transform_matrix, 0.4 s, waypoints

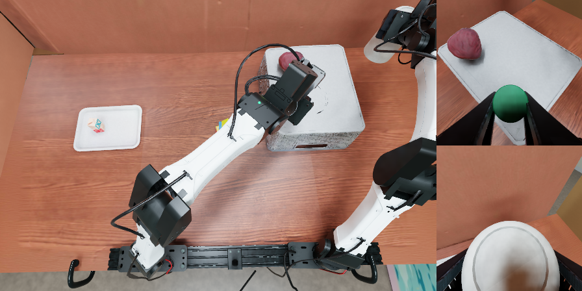R 583 -451 293, 80 -28 -53, -33 -94 0, 76. L 403 -169 232, 54 -54 -65, -71 -70 -1, 28. Camera 68 37 784, 35 2 -94, -2 -100 -3
right matrix: 0.497 -0.330 0.802 0.583 -0.174 -0.944 -0.280 -0.451 0.850 0.000 -0.527 0.293; gripper: 0.076
left matrix: 0.452 -0.710 0.541 0.403 -0.466 -0.705 -0.536 -0.169 0.761 -0.010 -0.649 0.232; gripper: 0.028

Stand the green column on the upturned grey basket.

right matrix: 0.495 -0.323 0.806 0.582 -0.169 -0.946 -0.276 -0.450 0.852 0.001 -0.523 0.293; gripper: 0.072
left matrix: 0.429 -0.761 0.486 0.404 -0.531 -0.648 -0.547 -0.220 0.731 -0.024 -0.682 0.206; gripper: 0.018
